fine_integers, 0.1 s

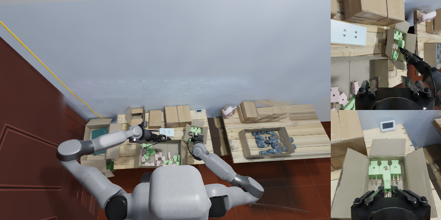R 440 -270 63, 56 -13 -81, -22 -97 0, 13. L 380 -33 206, 0 -71 -70, -5 -70 71, 48. Camera 54 -9 1369, 44 -1 -90, -6 -100 -1
43997,-26967,6269,29101,-3295,9290,1306,38012,-3346,20557,23485,-565,298,4797

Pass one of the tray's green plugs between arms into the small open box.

43751,-26957,5256,29145,-3332,9207,0,38011,-3347,20557,23476,-567,296,4830
